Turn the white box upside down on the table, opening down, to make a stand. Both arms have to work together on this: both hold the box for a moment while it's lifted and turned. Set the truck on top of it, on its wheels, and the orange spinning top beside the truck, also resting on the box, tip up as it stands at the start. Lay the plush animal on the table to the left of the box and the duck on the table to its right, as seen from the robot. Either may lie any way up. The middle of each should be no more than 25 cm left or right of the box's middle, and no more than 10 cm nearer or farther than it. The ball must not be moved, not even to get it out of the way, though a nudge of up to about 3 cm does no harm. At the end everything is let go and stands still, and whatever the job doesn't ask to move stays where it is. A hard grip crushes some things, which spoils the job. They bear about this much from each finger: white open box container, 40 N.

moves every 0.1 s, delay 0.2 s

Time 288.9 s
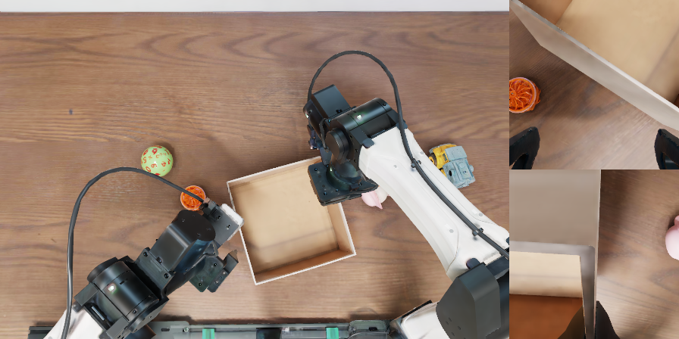C570 R537688304500600493596502527003 L486686286536582544575502434074

R509501499509511500500 L513475525497482499495
R509499500511512500500 L513477526496481500491
R509500502513513500500 L513476525495479501491
R508503500509512499500 L514477525497483500495
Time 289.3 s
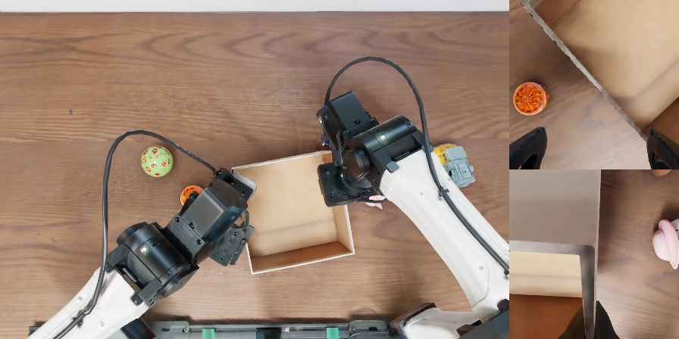C570 R539684305497600508598502519003 L490680292525587542586500449063

R508501500510512499500 L514478526497481500500
R507503502513513499500 L515477527495479501500
R506505500510511499500 L514480525497482500500
R505504500512512498500 L515487529498482500500
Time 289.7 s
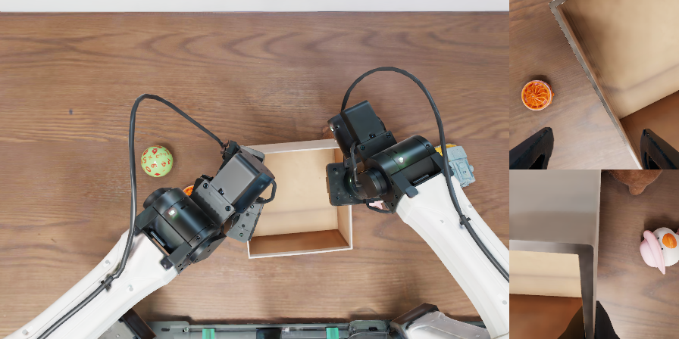C570 R541681307496597524600502508003 L494673299515591539593500464056

R505504502515514497500 L514491532496481501500
R505505503518515496500 L511505532498485501500
R508504504519517496500 L503520527500490500500
R508506504513514496500 L496531522501494500500
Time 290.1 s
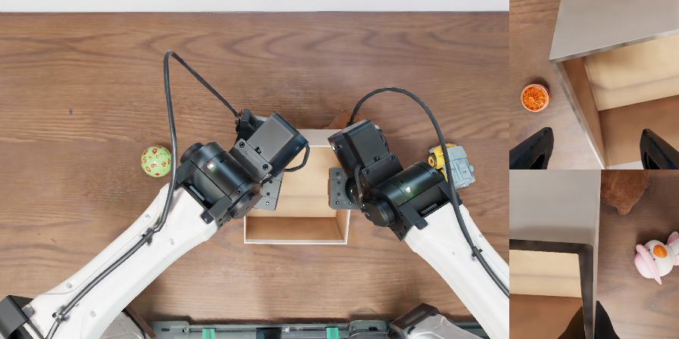C570 R541680308498592540600502499003 L500669307507593536598500479056

R508508502507511496500 L493541520500496502500
R506509501503507497500 L492537513498498503500
R504509500501505498500 L493529508497499504500
R502509500501503498500 L495521505498500503500
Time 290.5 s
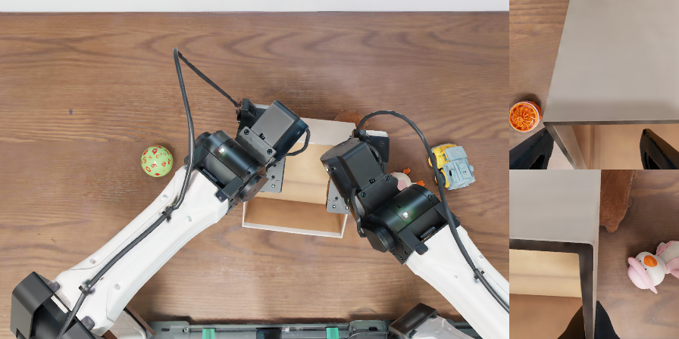C570 R543679309504585552599501489003 L501676314508592538599498485056

R501509500501503498500 L497516504498500502460
R501507499 L497515502498500503460
R501505500 L497512502498500502471
R501503501 L497512502498500502489
